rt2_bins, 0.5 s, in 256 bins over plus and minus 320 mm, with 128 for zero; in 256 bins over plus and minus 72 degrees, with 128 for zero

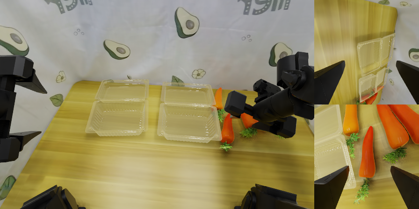R 247 -261 100, 34 13 -93, -33 -91 -25, 70. L 181 268 237, 51 -12 -85, 85 -5 52, 86. Camera -48 6 530, 64 0 -76, 0 -100 0

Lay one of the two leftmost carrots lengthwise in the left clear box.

0 128 129 121 131 128 129 96 128 128 128 128 128 128 0
